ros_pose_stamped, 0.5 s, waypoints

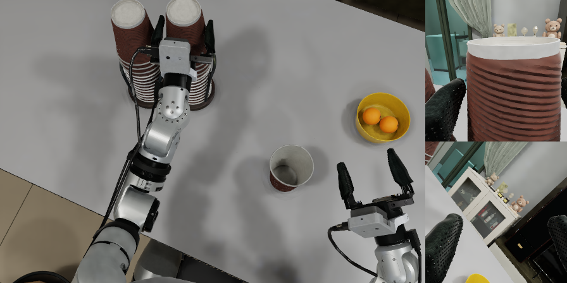R 352 -166 279, 77 61 20, 34 -65 68, 74. L 483 209 279, 95 27 16, 27 -96 0, 78. Camera 67 -16 961, 31 13 -94, 38 -92 0
right_pose: {position: {x: 0.3516, y: -0.1664, z: 0.2793}, orientation: {x: 0.476, y: 0.418, z: 0.773, w: 0.037}}
right_gripper: {position: 0.0742}
left_pose: {position: {x: 0.4833, y: 0.2093, z: 0.2792}, orientation: {x: -0.644, y: -0.090, z: -0.753, w: 0.105}}
left_gripper: {position: 0.0775}

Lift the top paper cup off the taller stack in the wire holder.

right_pose: {position: {x: 0.3518, y: -0.1664, z: 0.2795}, orientation: {x: 0.476, y: 0.418, z: 0.773, w: 0.037}}
right_gripper: {position: 0.0745}
left_pose: {position: {x: 0.4832, y: 0.2093, z: 0.2794}, orientation: {x: -0.644, y: -0.090, z: -0.753, w: 0.105}}
left_gripper: {position: 0.0683}
